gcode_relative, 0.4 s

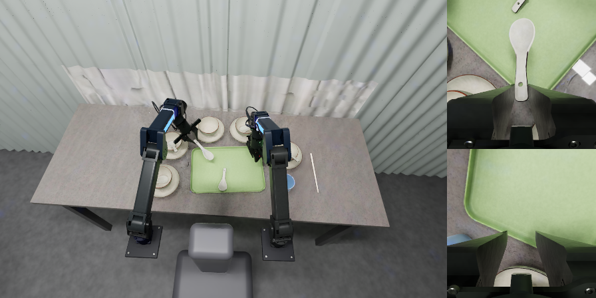R 394 -192 93, -27 -2 -96, 89 36 -26, 35. L 470 106 118, -17 -45 -88, -68 70 -22, 16. Camera -196 -45 1143, 52 1 -85, 3 -100 1

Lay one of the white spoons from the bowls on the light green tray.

T1 G91 G1 X5.3 Y-41.9 Z9.4 A-5.0 B-1.4 C-15.5 S35.7
T2 G91 G1 X-39.7 Y-11.2 Z-19.0 A-0.7 B1.7 C-16.3 S0.0
